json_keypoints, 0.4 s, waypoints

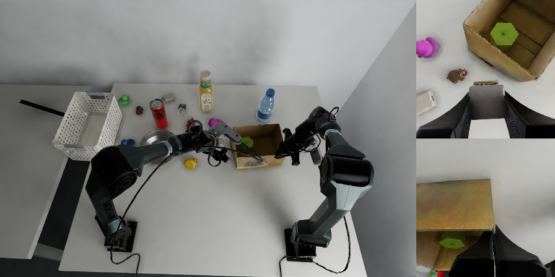R 287 -244 92, -7 42 -90, -99 -12 3, 3. L 295 -19 101, 37 -31 -88, -67 -74 -2, 40. Camera -167 -8 939, 52 3 -85, 5 -100 -1
{"right": {"points": [296.1, -295.3, 200.3, 298.9, -243.0, 91.7, 275.6, -245.8, 92.3]}, "left": {"points": [250.9, 18.8, 206.2, 274.7, -41.1, 100.6, 315.2, 3.3, 101.7]}}

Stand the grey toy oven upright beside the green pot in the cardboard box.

{"right": {"points": [296.1, -295.3, 200.3, 297.2, -243.2, 91.7, 277.4, -245.6, 92.2]}, "left": {"points": [272.3, -4.2, 262.8, 309.1, -59.0, 162.1, 324.5, -46.3, 162.8]}}
